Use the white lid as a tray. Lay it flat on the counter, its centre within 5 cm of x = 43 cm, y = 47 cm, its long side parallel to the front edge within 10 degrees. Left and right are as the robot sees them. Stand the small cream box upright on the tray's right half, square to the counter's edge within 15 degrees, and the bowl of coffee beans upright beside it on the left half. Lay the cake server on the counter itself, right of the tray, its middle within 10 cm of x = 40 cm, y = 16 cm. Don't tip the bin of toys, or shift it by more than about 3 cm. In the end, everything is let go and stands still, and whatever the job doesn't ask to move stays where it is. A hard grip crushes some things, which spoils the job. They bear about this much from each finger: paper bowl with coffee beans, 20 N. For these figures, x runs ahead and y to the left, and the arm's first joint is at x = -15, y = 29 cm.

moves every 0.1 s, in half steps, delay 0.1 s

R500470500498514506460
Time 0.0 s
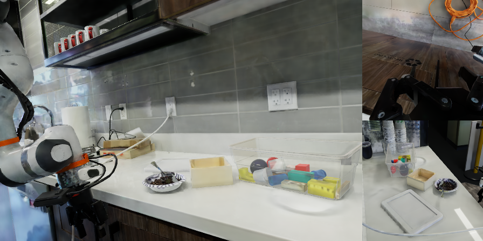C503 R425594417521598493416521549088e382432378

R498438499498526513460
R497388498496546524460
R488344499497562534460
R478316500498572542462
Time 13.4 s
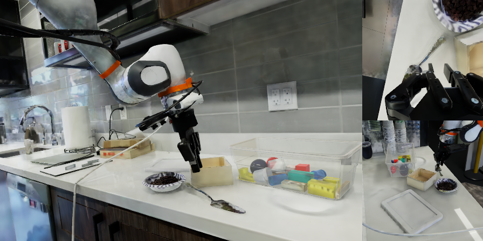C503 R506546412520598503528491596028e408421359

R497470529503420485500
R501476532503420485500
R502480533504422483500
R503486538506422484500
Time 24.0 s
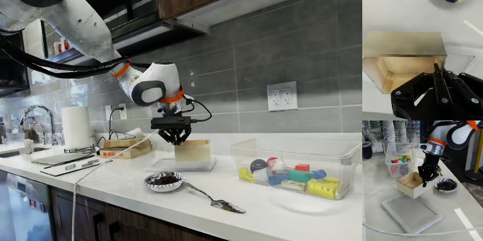C503 R492543482506590542402497519006e416436377

R526546623500526493495
R526564587500514493495
R529566551500506493495
R530556530502502494495
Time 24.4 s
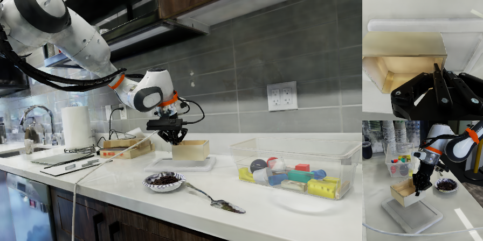C503 R491547497512591541405498531006e414445387

R528536523503502495495
R523522520
R520514521
R517512518
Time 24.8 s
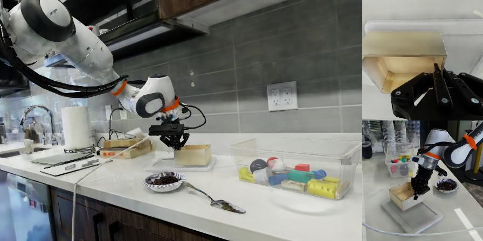C503 R493551498513591540405500532006e415449390

R517514518
R515514517
R512514518
R507512514
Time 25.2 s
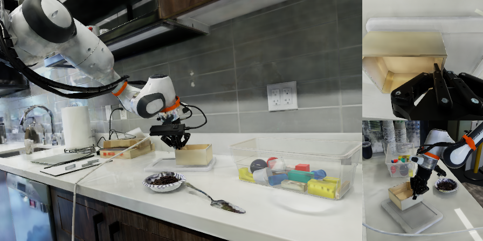C503 R495552499514590540405501532006e415451390

R502508511
R498502506
R496498502
R496498499
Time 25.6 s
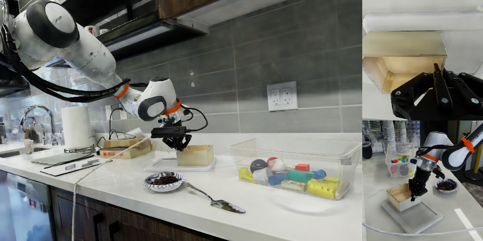C503 R495553501515590541406500533006e416452391

R497498498
R496498495
R496498495
R498498496
R498498496
R498498496
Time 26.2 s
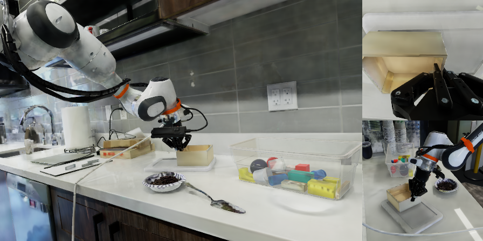C503 R495553501515590542406500533006e416453391

R498498496
R496498495
R496498495
R496498495
R496498495
R496498495
R496498495
R496498495499500502524
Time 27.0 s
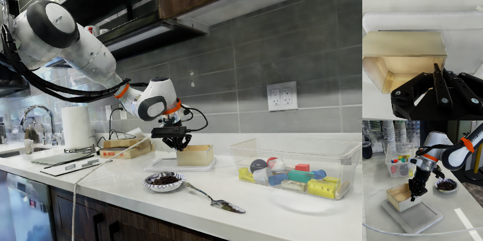C503 R495553501515590542405500532006e416452391

R496498495499500502524
R497500498499500502522
R498502496497500501513
R498506496497500501505
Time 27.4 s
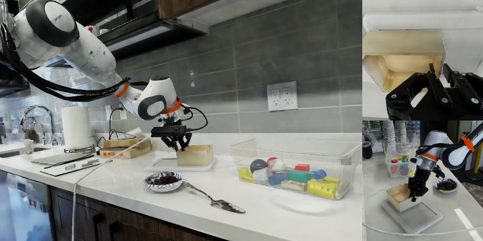C503 R495552501514590542405500532027e416452391

R499506497
R501504498
hold
hold
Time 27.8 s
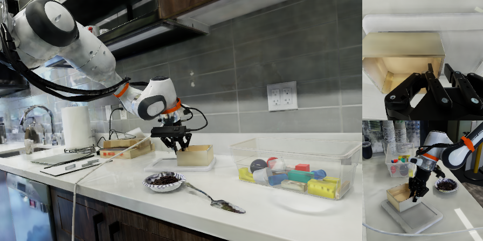C503 R495553500514590541405499532030e416452391

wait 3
R502480501
R502458501
R498424496
R492396490
R468408450484492492500
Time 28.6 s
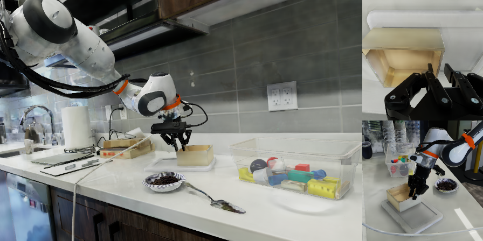C503 R495545501514590541405501531030e414448389

R445432410466482482500
R419466373452474478500
R402488355447472474500
R397500345446470473500
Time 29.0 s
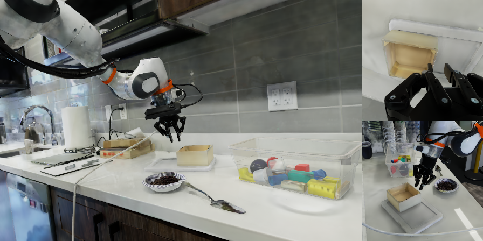C503 R490537490519594527403515518030e407439384

R396504342447470472500
R401508345465474462500
R404510352485476451500
R409518367502478446500
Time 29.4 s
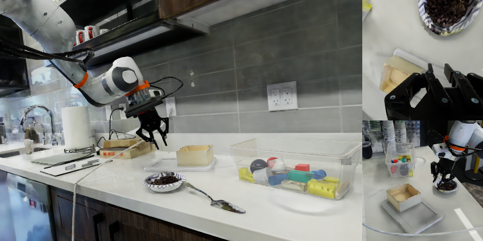C503 R477538464540592502409540493030e393428373

R416520403510482463500
R416528417517484468500
R439514447517488478500
R440510438520484463500
